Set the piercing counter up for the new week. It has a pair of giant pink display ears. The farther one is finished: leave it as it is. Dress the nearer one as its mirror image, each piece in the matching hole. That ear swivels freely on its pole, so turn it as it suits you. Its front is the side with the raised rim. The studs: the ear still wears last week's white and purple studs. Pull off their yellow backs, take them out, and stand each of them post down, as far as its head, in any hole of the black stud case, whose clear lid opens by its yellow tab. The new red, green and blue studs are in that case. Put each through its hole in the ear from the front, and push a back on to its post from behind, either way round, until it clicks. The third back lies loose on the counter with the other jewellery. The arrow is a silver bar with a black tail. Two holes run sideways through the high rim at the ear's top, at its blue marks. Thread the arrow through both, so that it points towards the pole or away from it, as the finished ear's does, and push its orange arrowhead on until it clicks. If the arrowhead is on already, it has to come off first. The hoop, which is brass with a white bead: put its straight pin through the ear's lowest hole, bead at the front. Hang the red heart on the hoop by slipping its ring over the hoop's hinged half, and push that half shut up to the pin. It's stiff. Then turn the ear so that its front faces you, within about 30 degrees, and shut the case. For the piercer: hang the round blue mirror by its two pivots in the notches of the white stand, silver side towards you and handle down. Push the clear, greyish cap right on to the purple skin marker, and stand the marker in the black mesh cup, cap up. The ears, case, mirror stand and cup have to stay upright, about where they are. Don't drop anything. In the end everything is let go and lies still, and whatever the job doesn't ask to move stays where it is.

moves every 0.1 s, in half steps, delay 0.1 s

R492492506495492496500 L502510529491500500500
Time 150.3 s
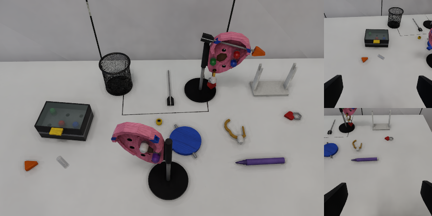C552 R578599281502558581600498499100 L428595279508554584600500491100

R483484511491482491500 L501518556482500500500
R479476516487476489500 L501526579476502502500
R475474520487472489492 L504534584477502499500
R476474522487472489492 L503542582478502501500
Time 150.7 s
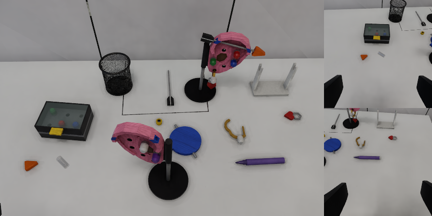C552 R576597283498562578600494508098 L428598287508562578600499490100

R474476523487472489500 L504546580478500501500
R473476526488472490495 L504546580479500500493
R471478527488472490500 L505546581482500500493
R472478528488472490500 L505548581484500500500
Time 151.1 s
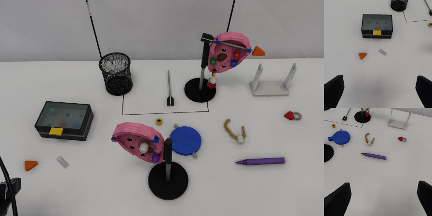C552 R572593286490568572597489524089 L428605299508573568599500489095

R471478531490470490500 L506544583486500499487
R470480534490470490500 L507538585488500499487
R470484534491470491500 L509530588493500499494
R470484537492470493492 L510530590496500497487
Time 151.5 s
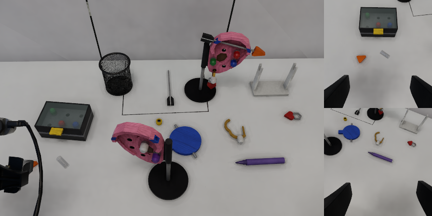C552 R568590291483574565591486540088 L429613311507580560599499489081

R468486538492470493492 L510534590497500499487
R468486538490470494500 L510538587497500499494
R469490539490470494495 L510546583497500499487
R465492541492468493495 L510552578497500499487
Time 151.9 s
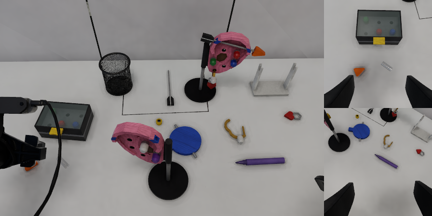C552 R563588297476578558582485555079 L430621324507583556599499489065

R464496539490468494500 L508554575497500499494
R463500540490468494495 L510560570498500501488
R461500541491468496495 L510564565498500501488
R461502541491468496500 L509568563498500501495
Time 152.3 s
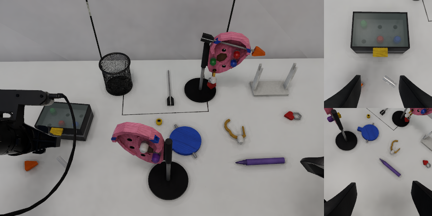C552 R557587304470582549571485568073 L431631335507585553599499489048

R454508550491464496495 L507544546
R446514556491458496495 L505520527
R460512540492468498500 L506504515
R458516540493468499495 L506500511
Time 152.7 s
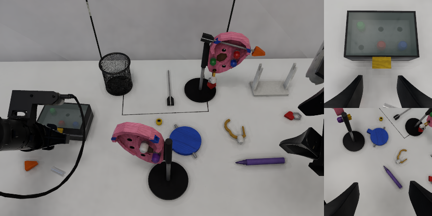C552 R550589313464586537556488582067 L431638340506586551599500488045

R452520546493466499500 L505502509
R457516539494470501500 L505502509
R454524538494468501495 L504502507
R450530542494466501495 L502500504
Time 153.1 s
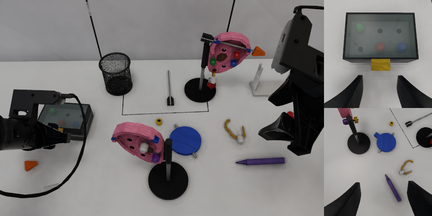C552 R544593321459587527542491591061 L431638341506585552599500488045

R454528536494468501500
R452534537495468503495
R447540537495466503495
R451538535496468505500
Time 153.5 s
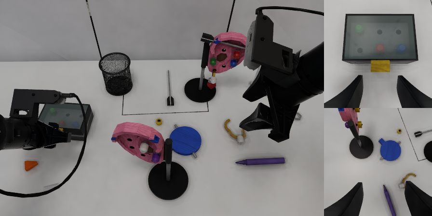C552 R536599328455588517525494597055 L432638342506585552599500488045

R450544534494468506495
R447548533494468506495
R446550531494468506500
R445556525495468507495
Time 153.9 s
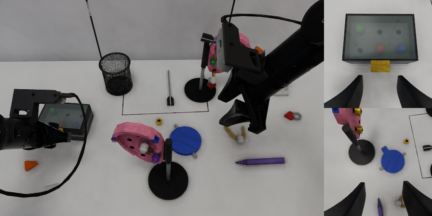C552 R528607334452587507508497600049 L432638342506585552599500488045

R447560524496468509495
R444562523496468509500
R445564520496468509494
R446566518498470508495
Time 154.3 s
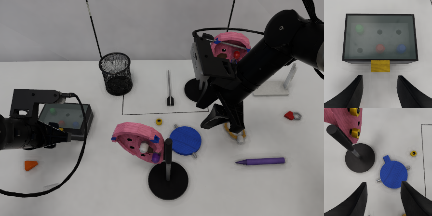C552 R520618339448586495491500600043 L432638342506585552599500488045

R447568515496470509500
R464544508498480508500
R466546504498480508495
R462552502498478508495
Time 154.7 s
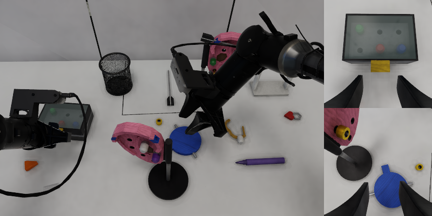C552 R512629342447584487477501597038 L432638342506585552599500488045

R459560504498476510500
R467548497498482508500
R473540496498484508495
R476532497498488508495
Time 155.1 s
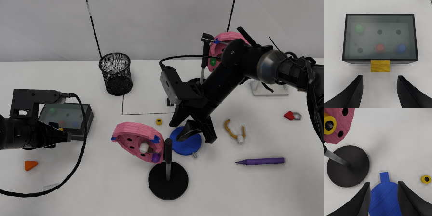C552 R507639342446582480467501594034 L432638342506585552599500488045

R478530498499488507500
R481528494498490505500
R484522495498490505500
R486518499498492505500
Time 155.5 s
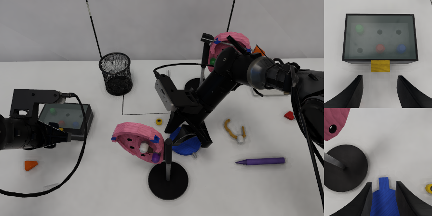C552 R504644342445580477462501592030 L432638342506585552599500488045

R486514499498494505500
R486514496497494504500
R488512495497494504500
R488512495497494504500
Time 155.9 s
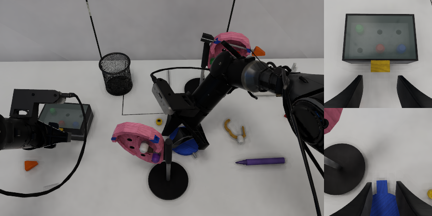C552 R503647342445579475459500591030 L432638342506585552599500488045

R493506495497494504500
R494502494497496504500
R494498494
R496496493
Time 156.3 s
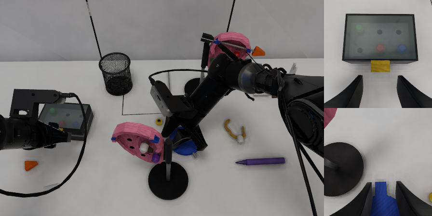C552 R502649342445579474458500591030 L432638342506585552599500488045

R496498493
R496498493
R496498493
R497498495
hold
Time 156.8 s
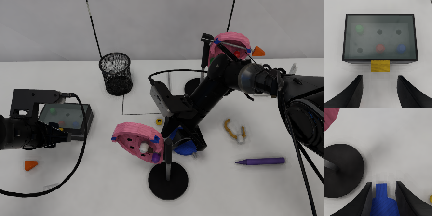C552 R502649342444578473457500590030 L432638342506585552599500488045

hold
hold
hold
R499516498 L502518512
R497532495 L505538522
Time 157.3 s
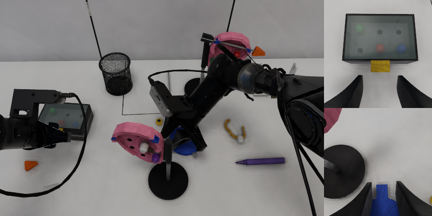C552 R501649341444578473457501590030 L432638342506585552599500488045

R498538496 L505542527
R499540498 L502534526
R502526499 L501518520
R501514502 L499506512
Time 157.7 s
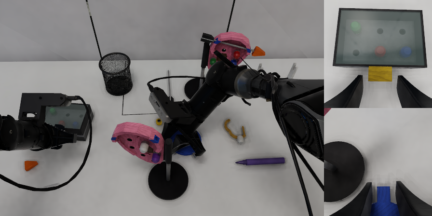C552 R501653340444578472456501590030 L432645345506586551599499490045

R503508501 L501500506
R501506502 L500498504
R501506502 L500498504501502502483
R503506501 L500498504501502502483
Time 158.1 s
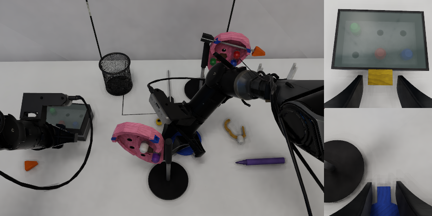C552 R501654340444578472456501590030 L432645345506585552599499490041

R503506501 L499500503500502500492
R502504499
hold
hold
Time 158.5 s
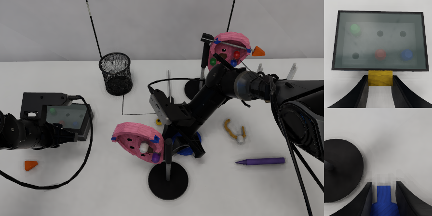C552 R501655341444578473457501590030 L432645346506585552599499490030

hold
hold
L500474504
L502448508
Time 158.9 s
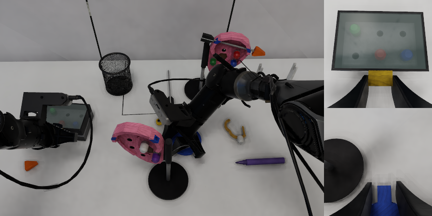C552 R501655340444578473457501590030 L432645346506585552599499489030

L502432521
L504420534
L506424545
L506426554506498499500
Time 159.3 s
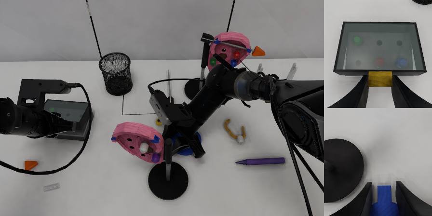C552 R501655340444578473457501590030 L433638349506587549599500488030

L507432564506498499500
L507440569506496499500
L508460566
L508474562
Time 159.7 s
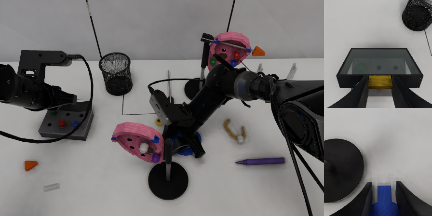C552 R501655340444578473457501590030 L434627361506585552599500488030

L504484541
L503494535
L504500532
L504500534
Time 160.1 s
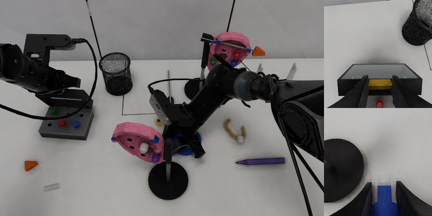C552 R501655340444578473457501590030 L435625369506585552599501488030

L503502523
L502506517
L502510512
L501510511
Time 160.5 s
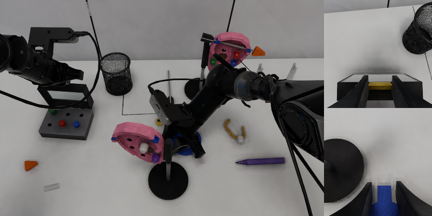C552 R501655340444578473457501590030 L435625375506585553599500488030

L502512508
L501514506
L501514506
L501514502
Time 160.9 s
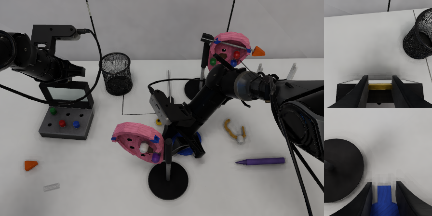C552 R501655340444578473457501590030 L436626378506584554599500489030

L500512496
L500512491
L499512489
L499510489
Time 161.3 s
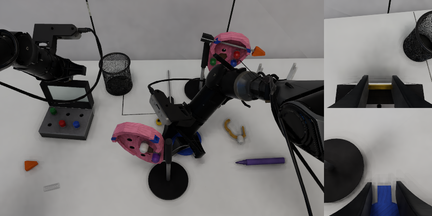C552 R501655340444578473457501590030 L436626379506584554599500489030

L499510489
L499510489
L499510489
L499510489
L500508491
L500508491
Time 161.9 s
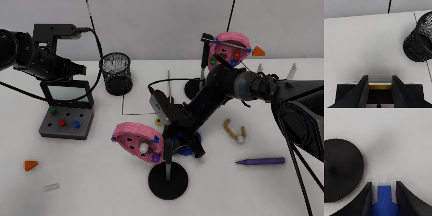C552 R501655340444578473457501590030 L436626379506584554599500489030

L500508491
L499506494
L499506494
L499506494
L499506494
L500506496
L500506496
L500504496
L500504496
L501504497
L499504498
L499504498
L499504498
L499504498
L499504498
L499504498
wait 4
R500500500501500502470 L499502498500500500513
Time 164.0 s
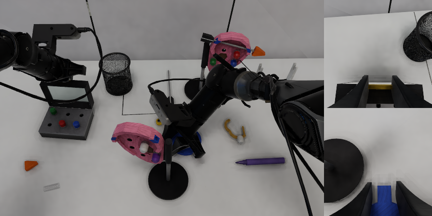C552 R501655340444578473457501590030 L436626379506584554599500490030

R500500500501500502470 L499502498500500500513
R500500500500500500484 L501488511506500499506
R500500500500500500484 L504488512506502499500
R500500500500500500484 L504490512506502499500
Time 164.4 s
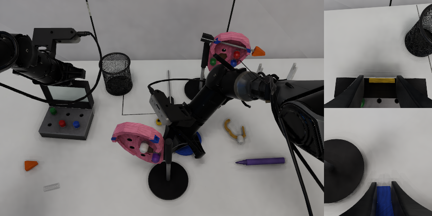C552 R501655340444578473457500590018 L435628377505586551600500490042

L503490510
L503492510
L502492508
R509458504502504499490 L502466490
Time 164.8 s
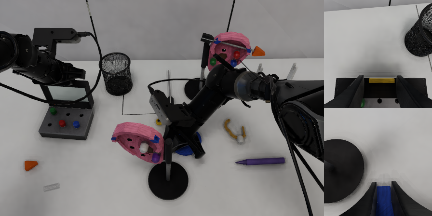C552 R501655340444578473457500590018 L435628377506586551599500489042

R519416506501506497490 L498440471
R545418512499516494490 L498446474
R571440519498526492490 L499450489506500499500
R583470519497528490490 L500460504509498500500
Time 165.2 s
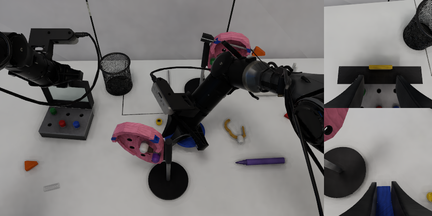C552 R503644342443579477462499592018 L435625373506587549599500489042

R589488518496530488490 L501468506509498500500
R590492520498532488490 L501468506509498500500
R585490518499530489490 L502468508508498498500
R587490515501532488490 L500472509506500499500
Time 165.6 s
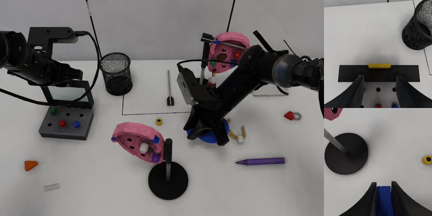C552 R517642344444581484478503597018 L435624373506587550599499489042

R590490511501532488490 L499480507
R583492508499530489490 L498486505
R586492504499532489490 L497492504
R589494498498534488490 L499496503
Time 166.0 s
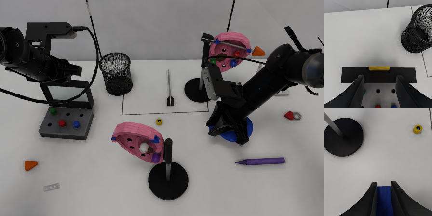C552 R530640345446584493495505600018 L436621373506586551599499489042

R584494496499530489490
R585496493499532489490
R588496487499532489490
R581496486499530489490
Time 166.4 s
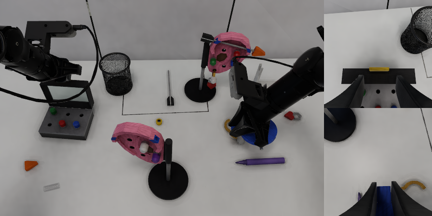C552 R543639344450586501513506599018 L436621374506585552599499489042

R583496481499532489490
R584498478499534489490
R575498478499530489490
R577498486499534489490
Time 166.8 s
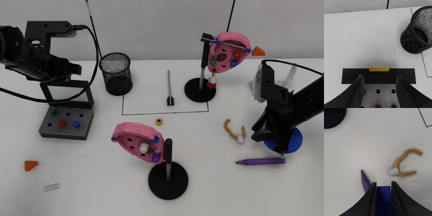C552 R556638340455589509531506595018 L436621374506585552599500489042

R579496492498540488490
R581492507498546488490
R577490520498548488490
R566486542500548487490
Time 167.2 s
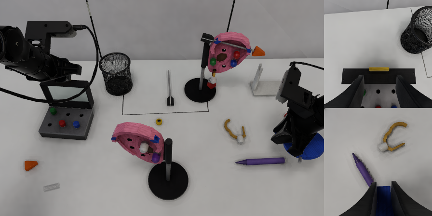C552 R567638339463591516551505586018 L436621374506585552599500489042

R557482560501548488490
R548476581505546488490
R541476589506544490490
R529484571503534494490
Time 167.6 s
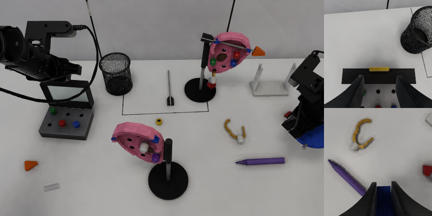C552 R576634348473593525572502570018 L436621374506585552599500489042

R522482570504534495490
R520478576507534496490
R518480568507530496490
R518476572510532497490
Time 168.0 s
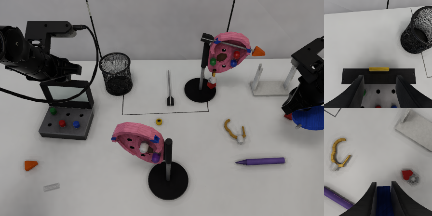C552 R578632359480593531584500554018 L436621374506585552599500489042

R517474579511536499490
R515478567511530499490
R515472571513532500490
R514468577514534501490
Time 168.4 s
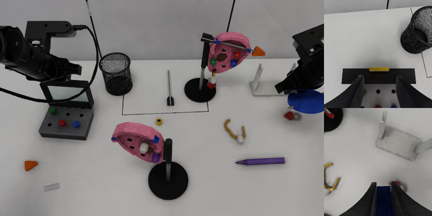C552 R580628369486592538592499538018 L436621374506585552599500489042

R512472564513528500490
R509470563514528501490
R510470561514526501490
R510468561515526503490
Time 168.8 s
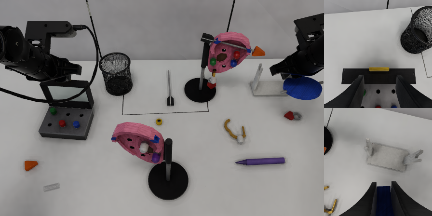C552 R581625379491589544597498523018 L436621374506585552599500489042

R508476545512518501490
R507478539512516501490
R506480537512514501490
R505478536512514501490
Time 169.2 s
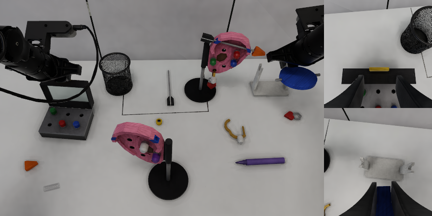C552 R581622385494587549599500512018 L436621374506585552599500489042

R506478533512512501490
R505478531509510500490
R507480530509508500490
R506482528509508500490
